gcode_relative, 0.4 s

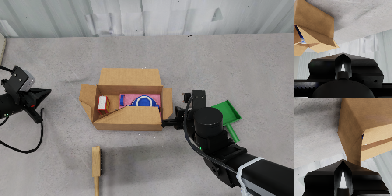R 343 -152 128, 76 23 -61, -2 94 34, 0. L 424 232 183, 52 -63 -57, 77 64 -1, 0. Camera 139 -20 740, 38 -6 -92, -12 -99 1

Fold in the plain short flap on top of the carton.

T1 G91 G1 X6.1 Y40.0 Z8.6 A-0.1 B-0.4 C0.2 S0.0
